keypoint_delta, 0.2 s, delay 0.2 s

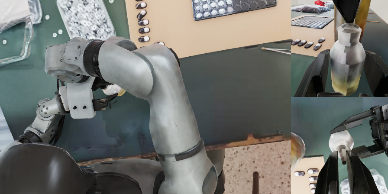R -284 657 39, 1 98 -19, -100 1 -1, 8. L -284 711 36, 94 3 33, 33 -1 -94, 42. Camera 767, -27 96 1, 96 27 0

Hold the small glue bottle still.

R506502499480500497498500508 L515499471463500598481500515
